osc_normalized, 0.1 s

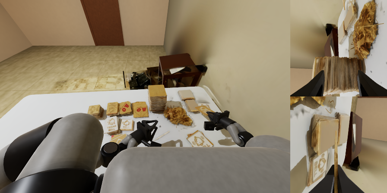R 415 -315 96, 86 27 -43, 41 12 90, 2. L 315 9 136, 63 -75 -20, -31 0 -95, 39. Base. Camera 66 59 603, 69 0 -72, 0 -100 0

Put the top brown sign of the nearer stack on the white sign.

[-0.046, -0.032, 0.002, -0.004, 0.010, 0.114, 0.99, 0.000, 0.000, 0.000, 0.000, 0.000, 0.000, 0.10, 0.000, 0.000, 0.000]
